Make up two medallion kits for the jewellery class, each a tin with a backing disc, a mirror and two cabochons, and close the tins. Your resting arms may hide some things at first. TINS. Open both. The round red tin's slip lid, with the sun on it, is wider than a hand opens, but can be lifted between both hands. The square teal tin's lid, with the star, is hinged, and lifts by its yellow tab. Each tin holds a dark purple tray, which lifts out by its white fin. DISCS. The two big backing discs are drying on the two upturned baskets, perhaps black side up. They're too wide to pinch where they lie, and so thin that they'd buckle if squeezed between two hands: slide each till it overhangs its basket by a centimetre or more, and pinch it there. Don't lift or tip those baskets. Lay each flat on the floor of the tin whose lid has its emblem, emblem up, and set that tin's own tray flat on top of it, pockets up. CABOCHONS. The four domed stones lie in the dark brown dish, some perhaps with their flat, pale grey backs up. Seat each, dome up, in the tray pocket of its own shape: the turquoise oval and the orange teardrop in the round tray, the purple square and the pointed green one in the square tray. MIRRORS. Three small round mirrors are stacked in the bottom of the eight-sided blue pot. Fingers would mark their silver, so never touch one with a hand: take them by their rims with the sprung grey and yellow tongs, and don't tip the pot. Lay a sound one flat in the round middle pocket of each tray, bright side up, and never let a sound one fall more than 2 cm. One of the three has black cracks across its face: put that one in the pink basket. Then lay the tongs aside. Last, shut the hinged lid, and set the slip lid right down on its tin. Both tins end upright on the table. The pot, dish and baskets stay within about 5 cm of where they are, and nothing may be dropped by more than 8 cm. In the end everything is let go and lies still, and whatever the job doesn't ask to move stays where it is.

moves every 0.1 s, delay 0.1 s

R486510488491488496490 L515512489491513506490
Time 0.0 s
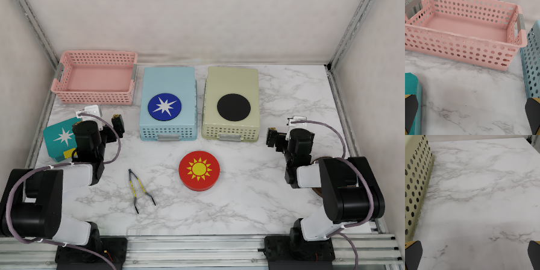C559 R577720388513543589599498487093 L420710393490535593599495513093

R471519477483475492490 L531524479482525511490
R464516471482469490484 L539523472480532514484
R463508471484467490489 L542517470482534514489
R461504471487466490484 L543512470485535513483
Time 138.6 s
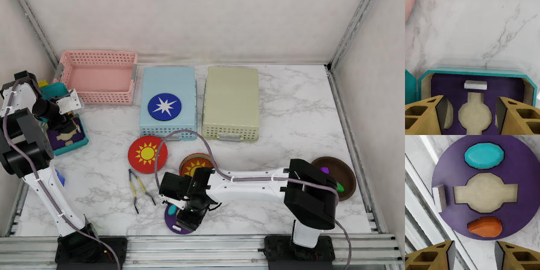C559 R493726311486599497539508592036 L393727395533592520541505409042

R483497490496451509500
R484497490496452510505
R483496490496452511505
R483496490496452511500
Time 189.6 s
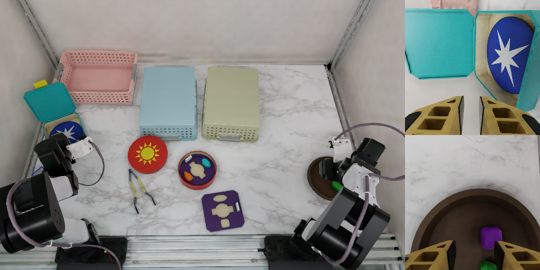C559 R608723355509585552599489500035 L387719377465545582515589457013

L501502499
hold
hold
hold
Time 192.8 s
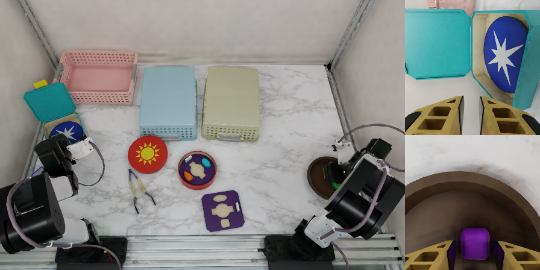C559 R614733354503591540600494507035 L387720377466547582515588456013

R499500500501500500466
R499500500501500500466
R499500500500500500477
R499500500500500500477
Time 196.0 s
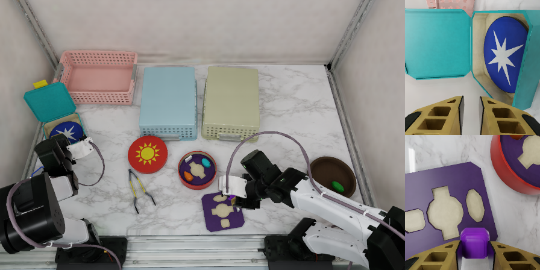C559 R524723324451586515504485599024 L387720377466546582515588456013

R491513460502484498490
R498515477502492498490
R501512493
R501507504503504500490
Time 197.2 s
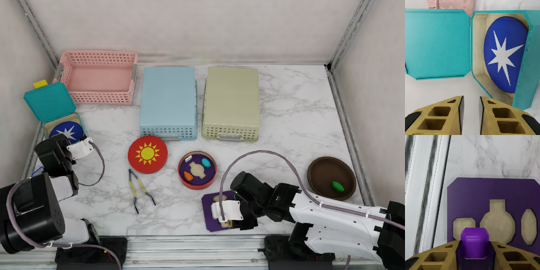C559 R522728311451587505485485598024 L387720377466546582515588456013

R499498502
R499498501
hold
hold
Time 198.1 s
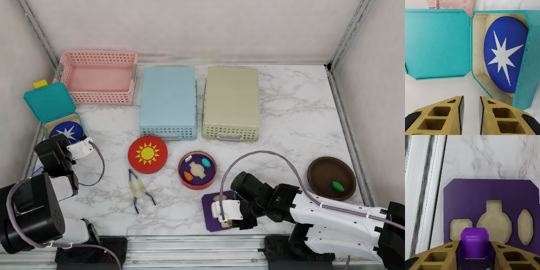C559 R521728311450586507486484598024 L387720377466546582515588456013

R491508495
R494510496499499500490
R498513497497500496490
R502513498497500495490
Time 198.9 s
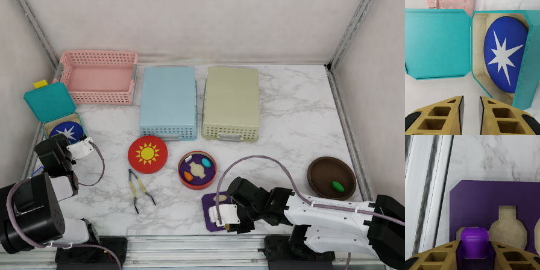C559 R520732310451587505484486598024 L387720377466546582515588456013

R501505498
R501504498
R501504498
R501502499
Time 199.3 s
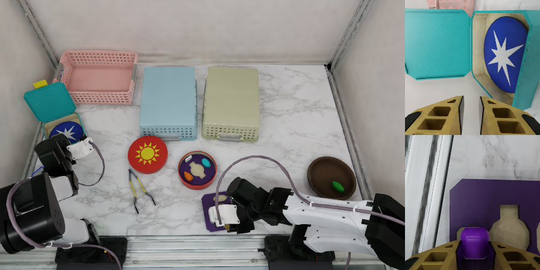C559 R520733310452587504484486598024 L387720377466546582515588456013

hold
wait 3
R500501498500499499490
R501503497499499498490
R501503497
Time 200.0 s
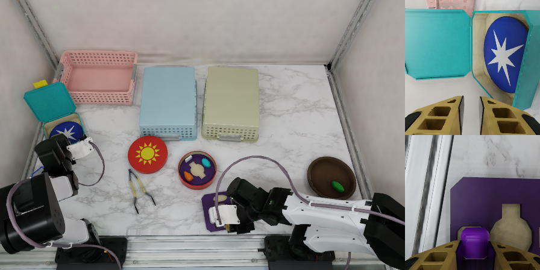C559 R520734309452588504484487598024 L387720377466546582515588456013

R502501497
R502501498
R502502498
R502502498
R502502498
R502501498
R502501498
R502502498
R502501498
R502501499
R502501499
R502501499
R502501499
R502501499
R502501499
R502501499
R502501499
R502501499
R502501499
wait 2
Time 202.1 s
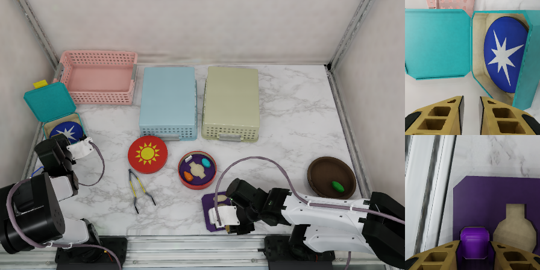C559 R520734309453588503483487598024 L387720377466546582515589456013

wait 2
R501500500500500499515
R501500500500500499515
R501495500502500503513
R498488502504500508500
R497479502508500515500
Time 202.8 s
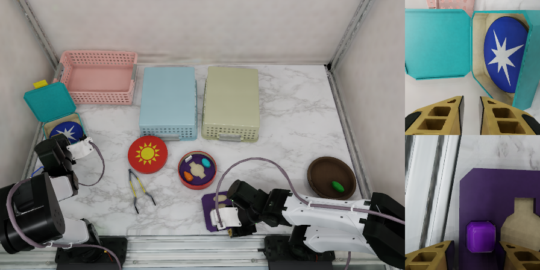C559 R522735308454589502483488598037 L387720377466546582515589456013

R498473502510500519500
R501468505508500513500
R502464508505501505500
R505469528505505499500
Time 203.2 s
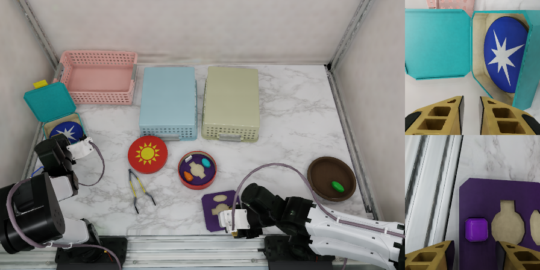C559 R524728307441580510486478597037 L387720377466546582515589456013

R506471547508509498500
R514477557509512497500
R520482556508511495500
R526483553507510495500
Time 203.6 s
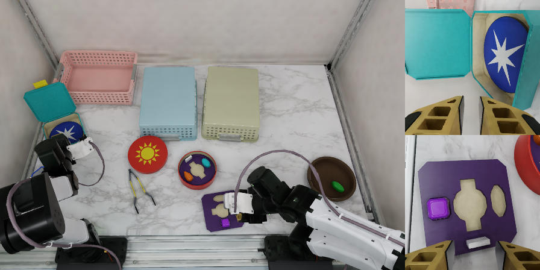C559 R530724320449583521500476597037 L387720377466546582515589456013

R529482552506510495500
R533483549505510495500
R536483546504509496500
R541484542503509496495
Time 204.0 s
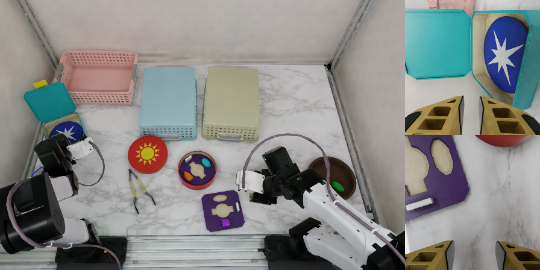C559 R542724335463588529518476595037 L387720377466546582515589456013

R544484539503509496495
R547485534502509497495
R550486530501509497500
R554487524500509498500
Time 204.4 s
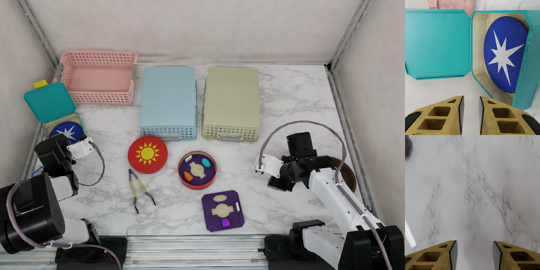C559 R559723345475591533535477591032 L387720377466546582515589456013

R556487521500508498500
R558488515500508499500
R559489510500508499500
R559490502500509500500
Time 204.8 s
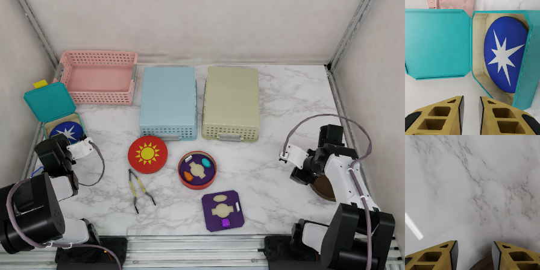C559 R579722349484593532551480583031 L387720377466546582515589456013

R560491498500509500500
R560491492500509501500
R561492488500510501500
R555496486501510501500
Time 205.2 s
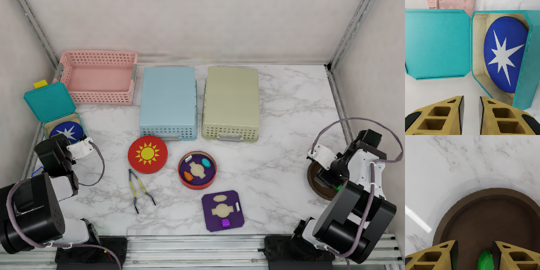C559 R600722346491595530566483573031 L387720377466546582515589456013

R549500485502509502500
R529501493503504502500
R516500501503500501500
R507496509504496500500
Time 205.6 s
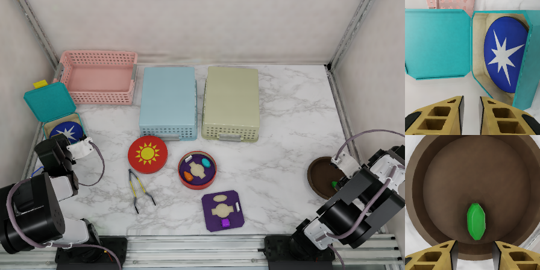C559 R614724339493596528577487562031 L387720377466546582515589456013

R505495510505496500500
R505495510505496500500
R506494510505497499500
R506494510505497499500
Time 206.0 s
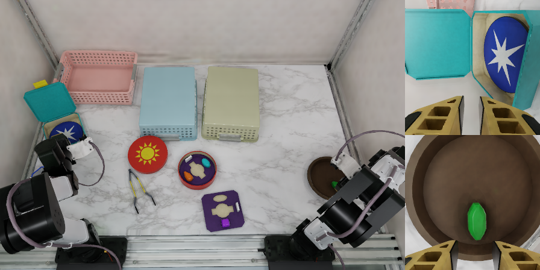C559 R614725339492596528577487563031 L387720377466546582515589456013

R506494510505497499500
R506495509504498499500
R506495508503498499500
R505497505
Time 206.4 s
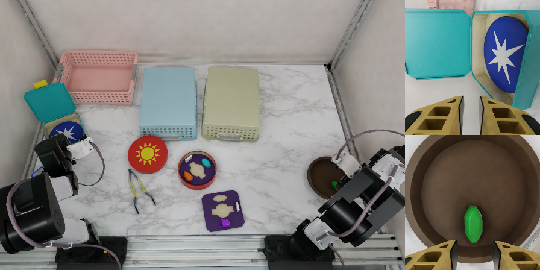C559 R614724340491595530575486564031 L387720377466546582515589456013

R503498503
hold
hold
hold
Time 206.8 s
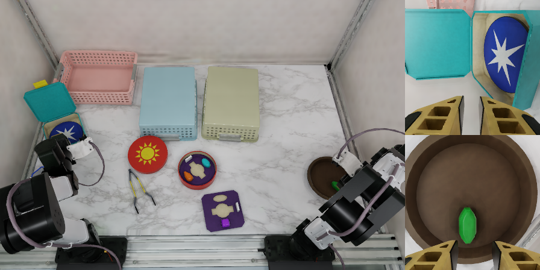C559 R615723341492594532574485565031 L387720377466546582515589456013

R500509499497501503500
R498518498495501506500
R498525498492501509500
R499526498492501510500
R501519499493501508500
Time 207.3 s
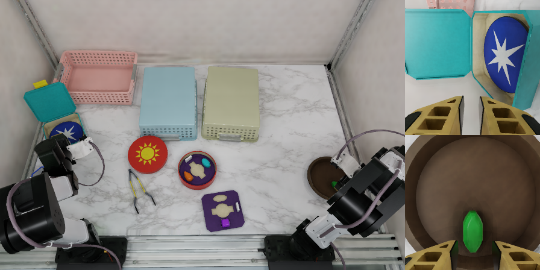C559 R614729341485595526575494566031 L387720377466546582515589456013

R501514500495501505500
R500506499497501503500
R498503498
R498501497
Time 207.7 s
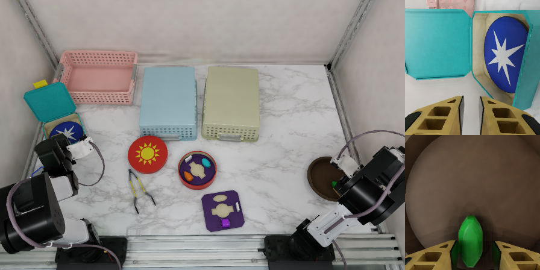C559 R615733342480595522575500566031 L387720377466546582515589456013

R497501497
R497501497
R497501497
R497501497
R497501497
R497501497
R498501497
R498501497
R498501497
R498500498
R498500498
R498500498
R499500498
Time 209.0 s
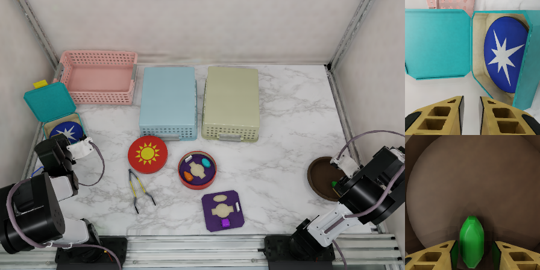C559 R615733341479595522575502566031 L387720377466546582515589456013

hold
hold
hold
hold
R500500500500500500470
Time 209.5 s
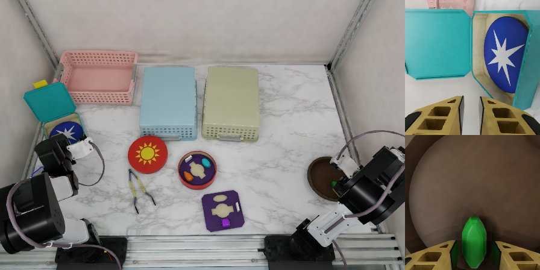C559 R614733341479595521576502565031 L387720377466546582515589456013

R500500500500500500470
R501500500500500500482
R501500500500500500482
R500500500500500500482
R501496500501500498490
R501492500503500496490
R500486500505500494490
R500479500507500491490
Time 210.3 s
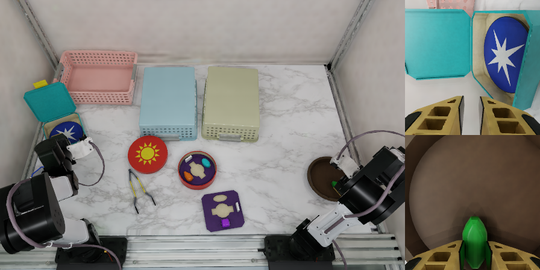C559 R615733341479595522576502565020 L387720377466546582515589456013

R498477498507500491490
R496478496506500492490
R492475499504499495490
R489470502502499497490
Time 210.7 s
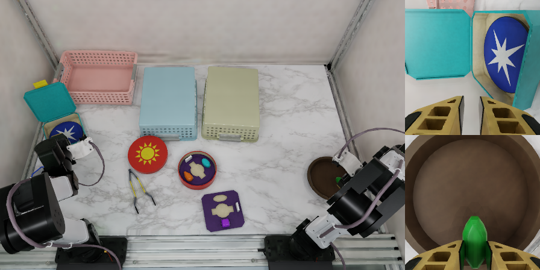C559 R615726342488595529575490565020 L387720377466546582515589456013

R476478518503494498490
R466485535505489496490
R453494540506485496490
R449498538506485497490
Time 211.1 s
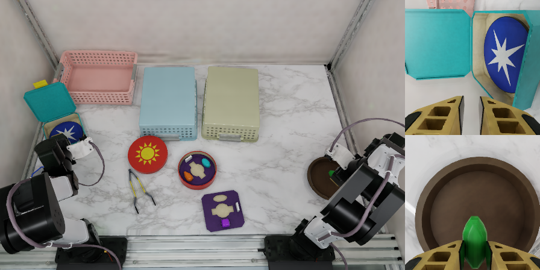C559 R606721347485595528569490572020 L387720377466546582515589456013

R447501533508486497490
R445502530508486498490
R442502525509486498490
R441500523510486499490
